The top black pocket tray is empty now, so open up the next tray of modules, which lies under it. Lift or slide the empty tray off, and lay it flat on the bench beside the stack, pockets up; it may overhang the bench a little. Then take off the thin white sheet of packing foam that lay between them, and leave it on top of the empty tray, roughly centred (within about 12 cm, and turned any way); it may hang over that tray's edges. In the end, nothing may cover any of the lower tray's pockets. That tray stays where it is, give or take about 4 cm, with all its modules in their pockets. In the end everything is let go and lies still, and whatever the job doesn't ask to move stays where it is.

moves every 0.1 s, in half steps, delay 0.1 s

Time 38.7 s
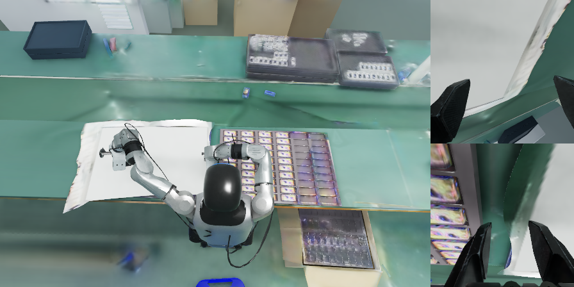C564 R497769361500597526400501497037e541710340 L388746356446584507419450470082e437700322

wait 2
R500478500
R502458500
R509434495498500500540
R515422489498498500540
R526414481498498500531
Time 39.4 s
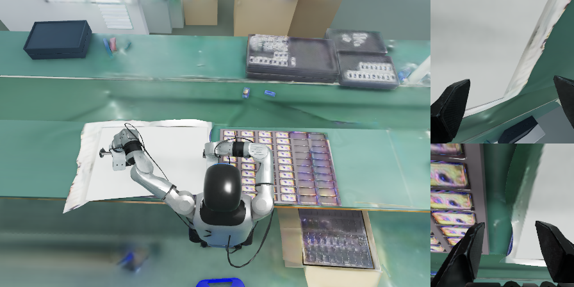C564 R498760361500596527400500498061e542706339 L388746356446584507419450470082e437700322

R535414475498498500513
R524448478e524458482
R508480485496496500500e507476489
R501502492
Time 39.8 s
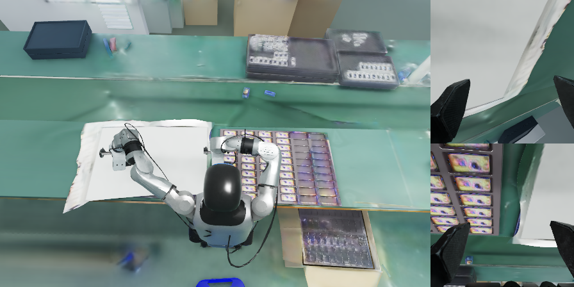C564 R503747359500596528400500498082e548698336 L388746356446584507419450470082e437700322

R502506496
R502504500
hold
hold
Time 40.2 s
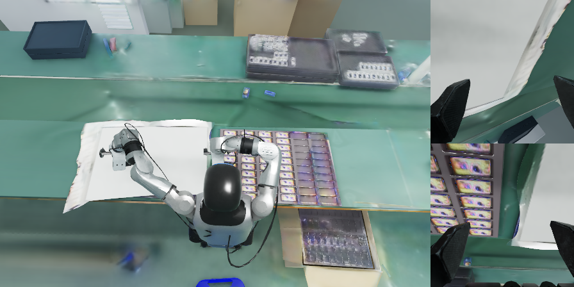C564 R503747358500596526400501497082e547697336 L388746356446584507419450470082e437700322

hold
hold
hold
hold
